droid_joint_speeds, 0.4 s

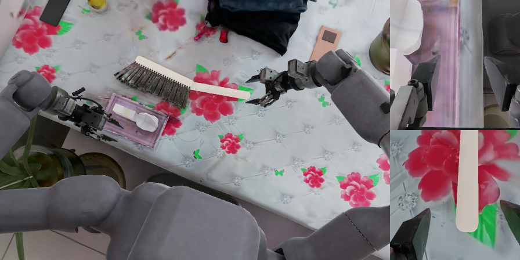R joints -128 -61 70 81 72 10 -55, 465 -16 66, -23 60 -76, 94 34 -1, 69. L joints -2 27 54 -120 -41 -15 71, 175 323 80, -1 -64 -77, -100 0 1, 43. Camera 114 32 1093, 16 7 -98, 38 -93 0

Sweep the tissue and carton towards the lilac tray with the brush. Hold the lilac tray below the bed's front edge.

[0.20, 0.09, 0.01, -0.02, 0.06, -0.06, -0.23, 0.00, 0.23, 0.15, -0.44, 0.09, -0.31, -0.06, 0.25, 0.00]
